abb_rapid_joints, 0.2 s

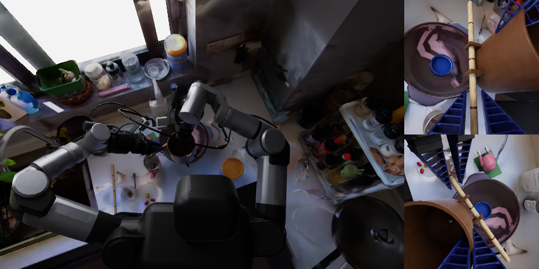R joints -105 -31 57 -75 -100 92 -114, 381 74 300, -4 31 -95, 99 10 -1, 5. L joints 52 126 40 -115 171 37 144, 343 150 248, 15 -76 -63, -67 -55 50, 24. Camera 31 -7 1263, 34 -1 -94, 0 -100 2
T_ROB_R: MoveAbsJ [-104.6,-30.7,56.7,-75.2,-99.5,92.0,-114.1], vmax, fine, tool0;
T_ROB_R: g_MoveTo 5.4;
T_ROB_L: MoveAbsJ [51.7,126.0,40.5,-115.0,171.5,37.1,144.5], vmax, fine, tool0;
T_ROB_L: g_MoveTo 24.2;

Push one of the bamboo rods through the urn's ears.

T_ROB_R: g_MoveTo 0.0;
T_ROB_L: MoveAbsJ [51.8,126.2,40.6,-114.7,171.7,37.2,144.5], vmax, fine, tool0;
T_ROB_L: g_MoveTo 26.1;
